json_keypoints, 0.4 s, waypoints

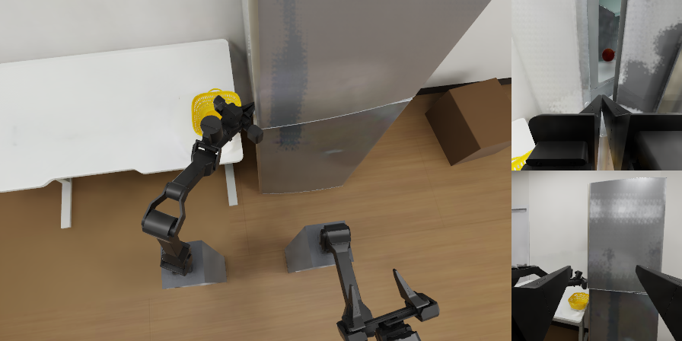R -120 -215 556, 94 19 29, 18 -98 5, 86. L 429 -50 329, 64 -77 -5, -77 -64 2, 0. Camera -85 14 1224, 32 -4 -95, -13 -99 0
{"right": {"points": [-232.4, -237.4, 521.1, -129.5, -162.5, 553.0, -110.1, -266.6, 558.7]}, "left": {"points": [352.5, 42.3, 334.8, 421.7, -56.1, 329.5, 437.1, -43.2, 329.1]}}

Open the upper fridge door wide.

{"right": {"points": [-232.9, -236.6, 521.0, -129.6, -162.2, 552.8, -110.7, -266.4, 558.4]}, "left": {"points": [353.9, 27.7, 334.8, 422.7, -71.1, 329.5, 438.1, -58.3, 329.1]}}
